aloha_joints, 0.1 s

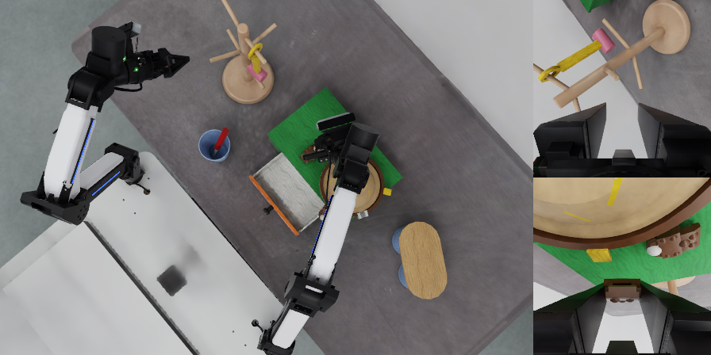R joints 29 125 122 -57 -17 -30, 445 -2 158, 24 48 -84, -90 45 0, 34. L joints 28 55 68 -54 32 -36, 278 342 290, 79 -17 -59, -40 58 -71, 34. Camera 176 -70 1286, 7 9 -99, 75 -66 0
[0.495, 0.960, 1.183, -0.940, 0.558, -0.621, 0.39, 0.509, 2.186, 2.125, -1.002, -0.295, -0.530, 0.39]

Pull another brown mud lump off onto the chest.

[0.495, 0.960, 1.183, -0.940, 0.558, -0.621, 0.39, 0.579, 2.035, 1.901, -0.755, -0.193, -0.333, 0.31]
